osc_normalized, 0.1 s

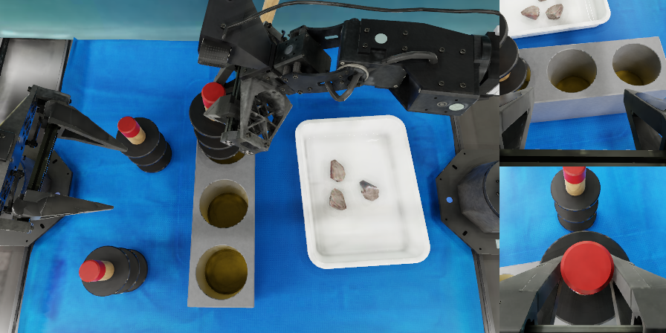R 79 53 264, 11 71 -69, 99 -16 0, 29. L -33 168 293, -9 -85 -51, -99 11 -1, 67. Camera -136 -2 676, 29 1 -96, 2 -100 -1

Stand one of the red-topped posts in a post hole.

[-0.002, -0.002, -0.009, 0.000, 0.000, 0.000, 1.00, 0.000, 0.000, 0.000, 0.000, 0.000, 0.000, -0.95]
